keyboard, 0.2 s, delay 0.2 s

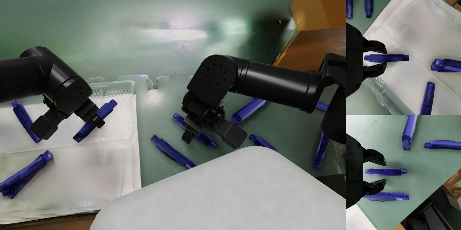R 70 848 212, 0 100 0, -61 0 -79, 50. L -255 849 252, 0 100 0, -74 0 67, 33. Camera 869, 0 95 30, 100 0 0

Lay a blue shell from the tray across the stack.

R> d14 r8 w6 e9 z8 L> d18 r7 s3 x33
